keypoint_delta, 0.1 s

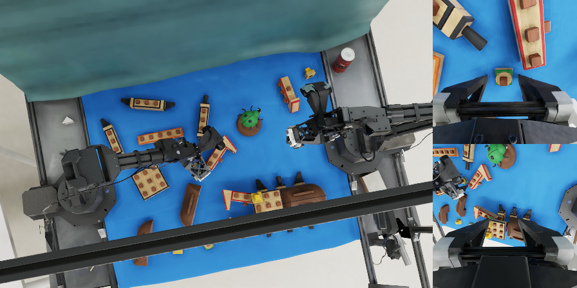R 230 1124 248, -33 94 -3, 92 33 23, 54. L -90 1380 222, 0 100 0, 65 0 -76, 55. Camera 1399, 0 98 21, 100 0 0

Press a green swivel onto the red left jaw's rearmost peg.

R496504500500502500508502503 L500502500501501496494500502
